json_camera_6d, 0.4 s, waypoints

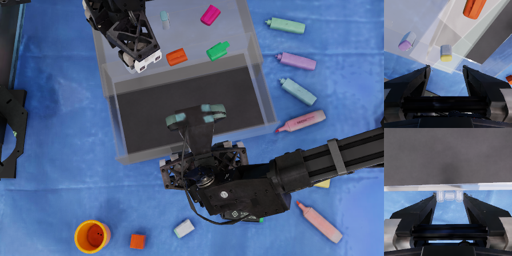R 16 49 742, -7 -24 97, 97 -22 2, 41. L -121 -134 677, -8 34 94, 63 74 -22, 51. Camera 782, -3 -24 -97
{"right": {"position": [0.016, 0.049, 0.742], "rotation": [-0.213, -0.946, -0.246, 0.975, -0.223, 0.016], "gripper": 0.041}, "left": {"position": [-0.121, -0.134, 0.677], "rotation": [0.768, -0.576, 0.280, 0.635, 0.742, -0.216], "gripper": 0.051}}

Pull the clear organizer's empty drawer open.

{"right": {"position": [0.025, 0.073, 0.736], "rotation": [-0.219, -0.947, -0.236, 0.974, -0.228, 0.011], "gripper": 0.027}, "left": {"position": [-0.120, -0.132, 0.683], "rotation": [0.733, -0.574, 0.366, 0.664, 0.721, -0.198], "gripper": 0.048}}
